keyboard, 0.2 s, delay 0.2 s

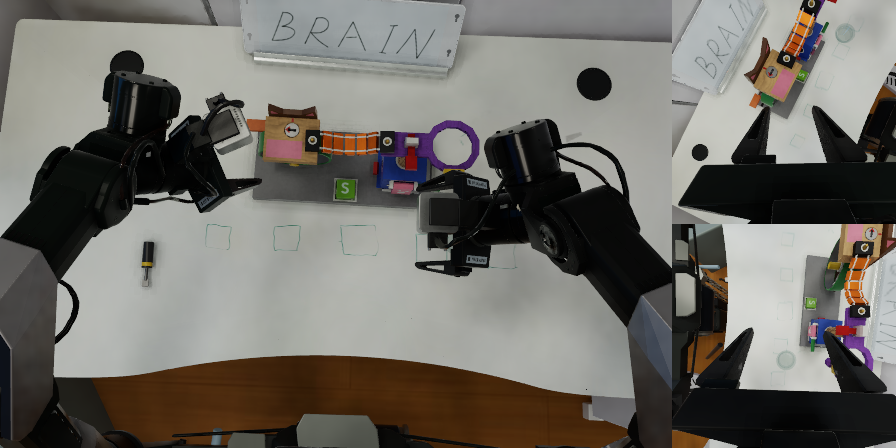R 116 748 125, -63 78 6, 3 -5 100, 97. L -121 740 209, 59 76 27, 40 1 -92, 60. Camera 951, 0 99 17, 100 0 0

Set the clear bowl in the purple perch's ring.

R> d15 f19 s12 k1 l3 L> a13 r2 s8 k1 q5
